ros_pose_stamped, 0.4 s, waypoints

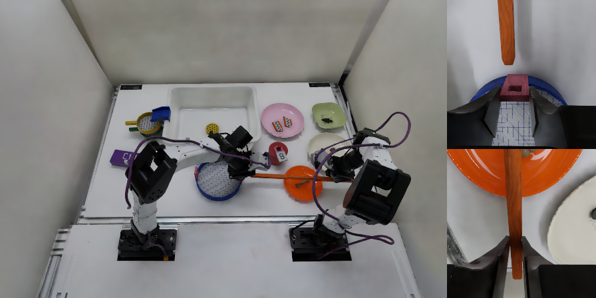R 206 -394 71, 3 29 -96, 100 -8 0, 14. L 230 -41 63, -5 -53 -85, -100 9 0, 32. Camera -201 36 959, 52 0 -85, -1 -100 0
right_pose: {position: {x: 0.2060, y: -0.3936, z: 0.0712}, orientation: {x: -0.728, y: -0.669, z: -0.108, w: 0.098}}
right_gripper: {position: 0.0139}
left_pose: {position: {x: 0.2297, y: -0.0412, z: 0.0632}, orientation: {x: 0.648, y: -0.710, z: 0.187, w: 0.202}}
left_gripper: {position: 0.0320}

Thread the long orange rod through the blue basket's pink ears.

right_pose: {position: {x: 0.2020, y: -0.3782, z: 0.0700}, orientation: {x: -0.730, y: -0.666, z: -0.113, w: 0.105}}
right_gripper: {position: 0.0000}
left_pose: {position: {x: 0.2299, y: -0.0411, z: 0.0631}, orientation: {x: 0.648, y: -0.710, z: 0.187, w: 0.202}}
left_gripper: {position: 0.0253}
